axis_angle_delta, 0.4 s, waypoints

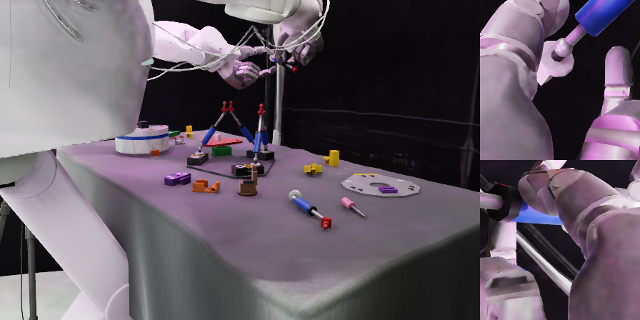R 629 42 272, -9 66 -74, -97 11 22, 12, tips -45 -87 191, -45 -108 193, -27 -78 95, -8 -80 90, 11 -87 79. L 627 85 278, 75 -64 19, 36 14 -92, 35, tips -52 73 194, -51 118 194, -30 81 94, -8 84 90, 10 90 79. Camera -225 -891 267, 58 78 -22, 80 -60 0

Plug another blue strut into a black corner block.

right position: 0.0 0.0 0.0; gripper: 0.0; thumb: 0.0 0.0 0.0; index: 0.0 0.0 0.0
left position: 1.0 -1.0 0.3; rotation: 0.72 -0.69 -0.01 0.2; gripper: 3.2; thumb: 0.1 0.1 0.0; index: 0.0 0.0 0.0
